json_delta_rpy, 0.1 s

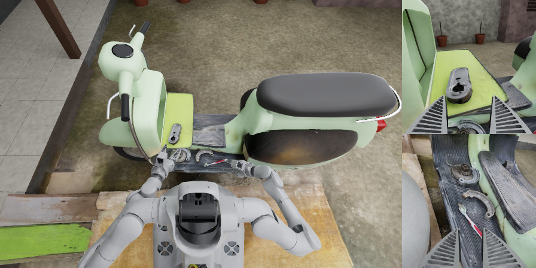R 391 -173 138, 46 55 -70, 89 -37 29, 37. L 421 147 321, 90 -23 -37, -26 -97 -2, 75. Camera -185 -4 1423, 54 -1 -84, -1 -100 1

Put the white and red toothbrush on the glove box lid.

{"right": {"position": {"x": 6.6, "y": 5.9, "z": -6.5}, "rotation": {"roll": -1.9, "pitch": 1.6, "yaw": 3.2}, "grip": 0.32}, "left": {"position": {"x": -5.1, "y": 2.4, "z": -1.4}, "rotation": {"roll": -0.1, "pitch": 0.0, "yaw": 0.2}}}
